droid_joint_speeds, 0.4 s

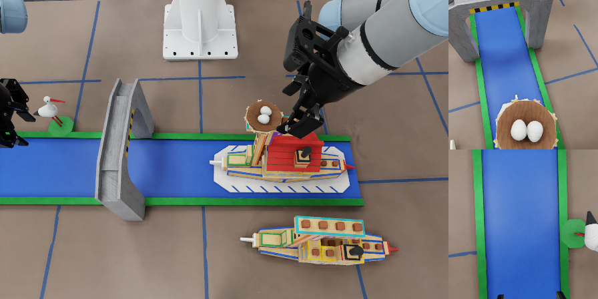R joints 60 -71 114 -106 127 134, 510 -395 216, -1 1 -100, -100 7 1, 57. L joints -60 -132 -97 -90 -149 50, 551 150 318, -12 -37 -92, -95 30 0, 87. Camera 845 -9 791, -42 7 -91, 8 100 5

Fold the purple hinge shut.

[0.00, 0.00, 0.00, 0.00, 0.00, 0.00, 0.35, -0.10, 0.34, 0.07, -0.77, -0.06, -0.59, 0.00]
